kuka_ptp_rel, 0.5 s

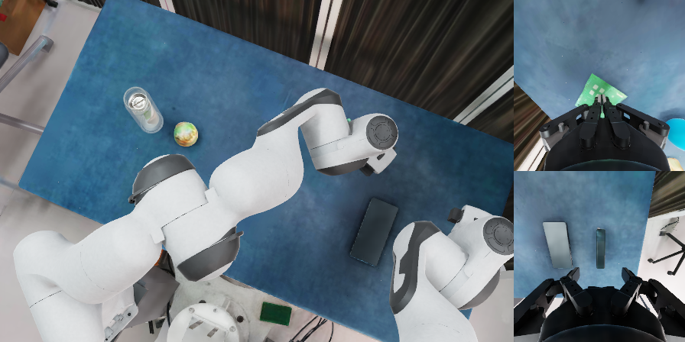R joints -32 10 17 -134 -8 138 -63, 476 -378 127, -10 -1 -100, 15 -99 0, 85. L joints -32 47 5 -90 12 136 19, 627 -52 28, 10 18 -98, -98 21 -6, 1. Camera 218 -64 1473, 16 11 -98, 53 -85 -1

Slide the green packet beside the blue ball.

R: GRIP(85.0)
L: PTP_REL {A1 -3.04, A2 -3.65, A3 0.58, A4 -7.55, A5 1.74, A6 3.59, A7 -4.26}
L: GRIP(0.3)
